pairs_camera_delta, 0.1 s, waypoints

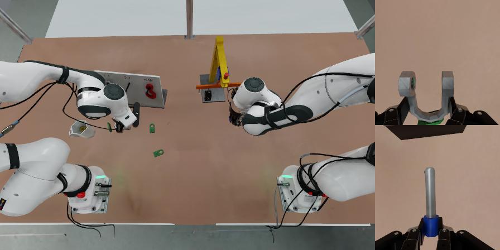R 245 -33 955, 1 34 94, 9 93 -34, 22. L -364 -2 947, -26 35 90, 6 94 -35, 60. Camera 935, -1 -36 -93

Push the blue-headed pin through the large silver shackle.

R: position x=+6 y=+5 z=-8 rotation rx=-0.7 ry=-0.1 rz=-0.5 grip=-22 | L: position x=+0 y=+0 z=+0 rotation rx=+0.2 ry=+0.0 rz=+0.0 grip=-40
